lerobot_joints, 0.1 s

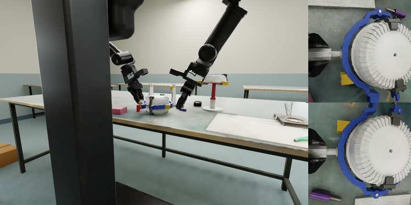R joints 92 -131 -34 -107 -42 7 13, 304 -187 47, -3 42 -91, 100 8 1, 21. L joints 102 141 52 -107 46 24 -15, 313 74 50, -6 -43 -90, -99 15 0, 21. Camera -479 -451 212, 87 47 -18, 47 -88 0
{"right_j1.pos": 92.3, "right_j2.pos": -131.3, "right_j3.pos": -33.8, "right_j4.pos": -106.5, "right_j5.pos": -42.4, "right_j6.pos": 7.5, "right_j7.pos": 13.4, "right_grip.pos": 20, "left_j1.pos": 102.5, "left_j2.pos": 141.0, "left_j3.pos": 52.4, "left_j4.pos": -106.7, "left_j5.pos": 45.6, "left_j6.pos": 24.0, "left_j7.pos": -14.8, "left_grip.pos": 20}

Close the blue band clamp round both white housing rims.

{"right_j1.pos": 92.6, "right_j2.pos": -130.4, "right_j3.pos": -34.0, "right_j4.pos": -109.3, "right_j5.pos": -44.5, "right_j6.pos": 9.9, "right_j7.pos": 10.2, "right_grip.pos": 0, "left_j1.pos": 103.5, "left_j2.pos": 140.6, "left_j3.pos": 53.5, "left_j4.pos": -108.8, "left_j5.pos": 48.4, "left_j6.pos": 26.7, "left_j7.pos": -10.9, "left_grip.pos": 0}
